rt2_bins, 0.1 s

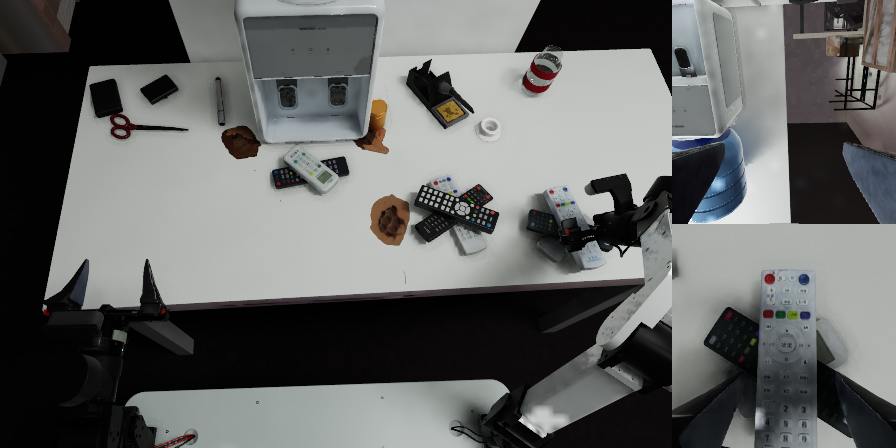R 357 -515 62, 44 8 -90, 20 -98 1, 75. L 245 305 203, 100 -1 0, 1 100 4, 88. Camera -3 -4 893, 41 -4 -91, -3 -100 3

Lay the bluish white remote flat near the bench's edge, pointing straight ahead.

0 128 128 127 128 128 128 87 128 128 128 128 128 128 0
